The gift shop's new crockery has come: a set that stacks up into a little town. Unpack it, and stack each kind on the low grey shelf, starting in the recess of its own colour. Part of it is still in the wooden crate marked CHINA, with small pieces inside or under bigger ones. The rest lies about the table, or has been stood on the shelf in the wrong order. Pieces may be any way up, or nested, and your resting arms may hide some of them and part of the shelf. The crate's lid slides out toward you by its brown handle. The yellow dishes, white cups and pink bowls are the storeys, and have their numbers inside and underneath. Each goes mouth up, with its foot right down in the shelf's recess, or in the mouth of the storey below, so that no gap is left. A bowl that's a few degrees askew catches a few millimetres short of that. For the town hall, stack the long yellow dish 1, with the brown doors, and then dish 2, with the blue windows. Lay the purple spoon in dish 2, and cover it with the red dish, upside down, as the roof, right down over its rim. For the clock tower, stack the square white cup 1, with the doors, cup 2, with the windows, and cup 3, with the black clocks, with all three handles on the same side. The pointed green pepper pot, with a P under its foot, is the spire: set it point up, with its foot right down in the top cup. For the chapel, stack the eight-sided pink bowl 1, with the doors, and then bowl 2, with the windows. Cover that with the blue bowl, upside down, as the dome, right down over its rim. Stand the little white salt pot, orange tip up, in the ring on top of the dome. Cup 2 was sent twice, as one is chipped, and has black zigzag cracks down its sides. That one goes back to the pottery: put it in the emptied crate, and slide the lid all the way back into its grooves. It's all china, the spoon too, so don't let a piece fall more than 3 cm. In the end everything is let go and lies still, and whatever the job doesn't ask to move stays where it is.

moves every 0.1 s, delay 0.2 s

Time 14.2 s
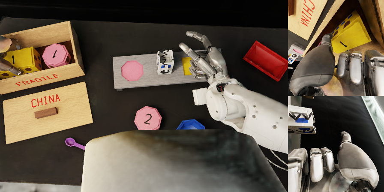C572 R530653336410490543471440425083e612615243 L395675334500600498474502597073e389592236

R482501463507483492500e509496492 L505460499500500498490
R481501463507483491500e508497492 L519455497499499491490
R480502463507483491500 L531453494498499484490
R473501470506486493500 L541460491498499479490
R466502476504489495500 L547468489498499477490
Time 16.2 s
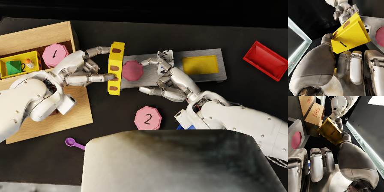C572 R502654311400506503495458409083e608615247 L484647314600505492505543590073e393602237

L513500497499500494490
L504499500
Re501504496
Re501504496
hold
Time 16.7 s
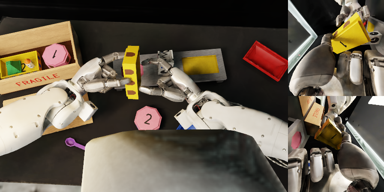C572 R502655311400506503495458409083e608615247 L491648312599493493510544589073e396608240

hold
hold
hold
hold
hold
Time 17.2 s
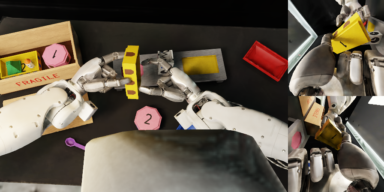C572 R502655311400506503495458409083e609616246 L491647312599493493510543590073e396608240

hold
R499499498499503499500
R498498497499506498500
R496499498500504499500
R494501500
R492501501
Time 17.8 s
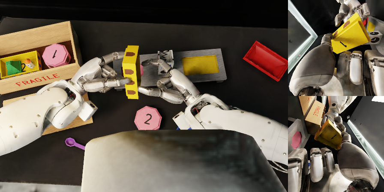C572 R501654310401508508490457410083e608616246 L491647312599493493510543590073e396608240

R492500501
R493500500
R494501500
R496501500
R498500500
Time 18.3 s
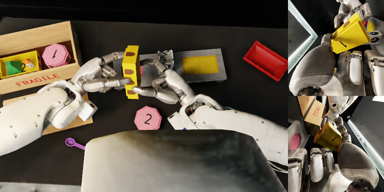C572 R497654310401508508490458410083e607617247 L491647312599493493510543590073e396608240

R499500500500500500460
R499500500500500500460
R500500501500500500460
R500500501500500500460
R500500500500500500460
